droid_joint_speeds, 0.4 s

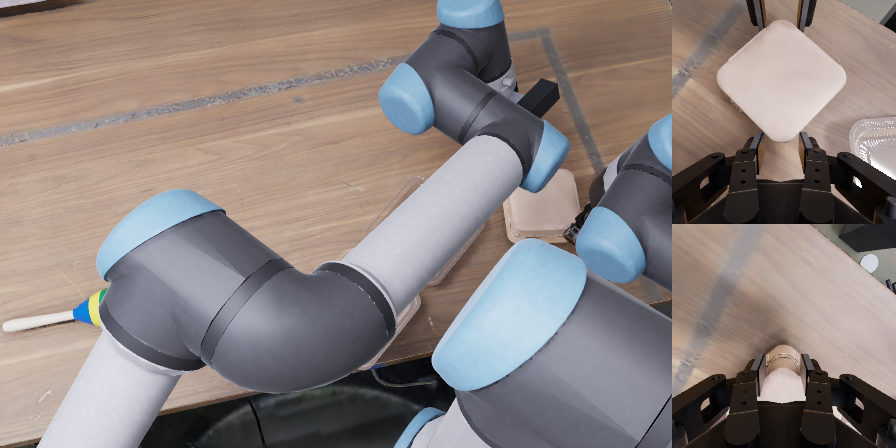R joints -229 -85 131 -137 -81 98, 404 -450 67, 14 9 -99, -55 84 0, 32. L joints -233 -36 54 -106 -115 94, 514 -377 60, -35 -23 -91, -55 83 1, 32. Camera 7 -4 1138, 41 -10 -91, -23 -97 0

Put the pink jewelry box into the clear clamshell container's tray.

[0.03, -0.17, -0.09, 0.25, 0.00, 0.03, 0.62, 0.01, -0.09, -0.03, 0.13, 0.00, 0.01, 0.62]
